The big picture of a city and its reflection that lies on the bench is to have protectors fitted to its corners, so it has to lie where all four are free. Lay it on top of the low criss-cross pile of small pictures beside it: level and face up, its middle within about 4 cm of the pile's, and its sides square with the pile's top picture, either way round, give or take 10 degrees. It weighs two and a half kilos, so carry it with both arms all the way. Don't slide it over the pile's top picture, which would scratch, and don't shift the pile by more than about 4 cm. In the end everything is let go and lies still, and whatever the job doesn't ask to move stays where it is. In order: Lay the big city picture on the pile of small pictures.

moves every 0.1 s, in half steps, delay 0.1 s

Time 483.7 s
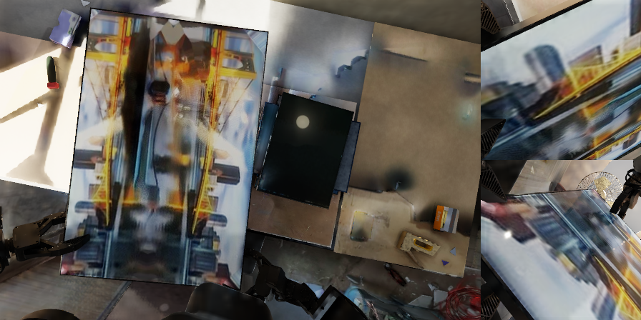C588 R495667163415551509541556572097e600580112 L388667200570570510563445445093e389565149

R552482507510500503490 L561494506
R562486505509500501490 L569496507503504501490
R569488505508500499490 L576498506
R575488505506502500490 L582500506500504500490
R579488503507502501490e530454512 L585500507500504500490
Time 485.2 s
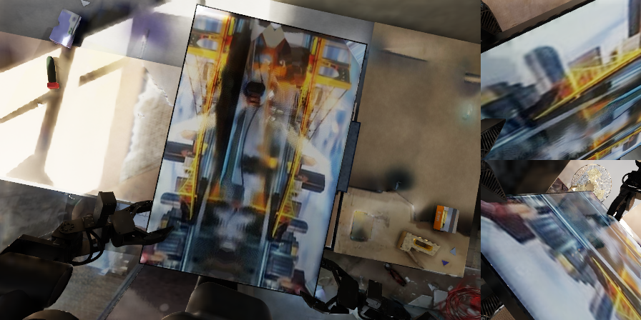C588 R555665158416550519548555568097e620555125 L449666207571571504557446439090e396564141

R500500500500500500490 L500500500500500500492
R500500500500500500487 L500500500500500500500
R503486501504498505492 L477532481490494513500
R519504499501498497493 L522504489
R507506497499500498494 L497510486
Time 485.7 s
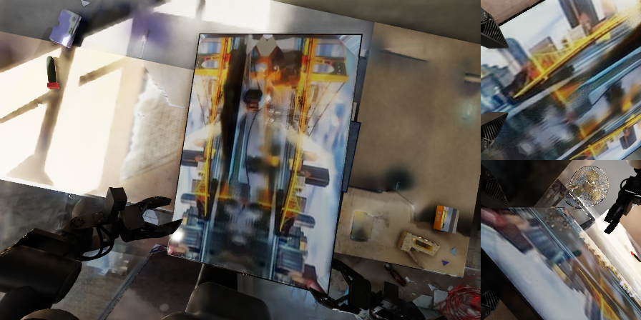C588 R560663160415548521547553570086e620555126 L455666210570571505557448437081e396567142

R507504497499500498495 L496510484494500502500
R506504498499500498495 L496510484494500502500
R506506498499500496505 L496510484494500502500
R506506498 L497510486
R506504498 L496510484494498502500
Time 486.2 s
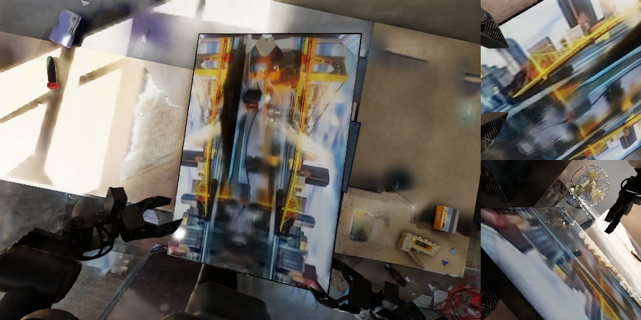C588 R561663160415548521547553570086e620554126 L455666210570571505557447437081e396567142

R505504496 L496508491
R505504496 L496508491
R505506496 L496508491
R505506496 L496506491
R506506498497500499518 L496506491497500503523
R506506498495502498518 L495506493498500501523
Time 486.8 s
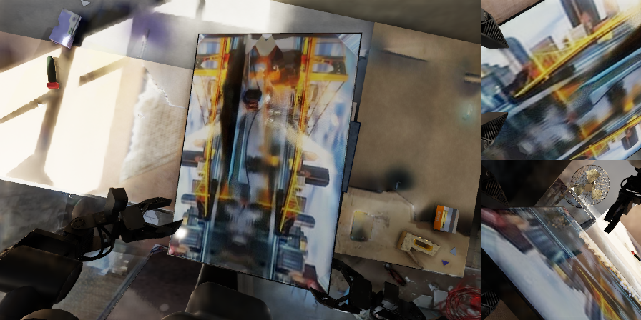C588 R561663160415549521548553570087e621554127 L455666209570571504558447438082e396567142

R504504500489508494515 L496504491497500499518
R500500504483512494507 L494504485497500497508
R497500503475516493500 L490504476495500493500
R494498507470522490500 L486506465494498491500e491478499
R493496509468522491500 L480508456494498490500e491478499
